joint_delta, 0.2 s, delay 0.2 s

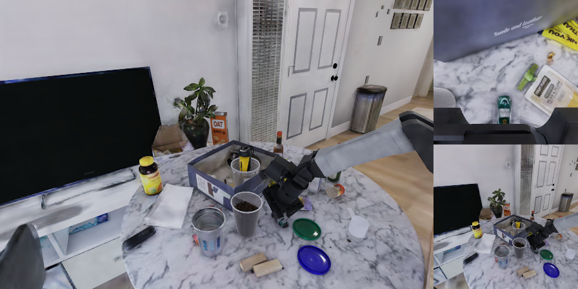R joints 12 139 101 -28 16 27, 508 76 22, 44 -19 -88, -33 -94 4, 48. Camera 255 596 572, 67 -61 -43, -70 -72 -6

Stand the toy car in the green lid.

R495507495536487487499
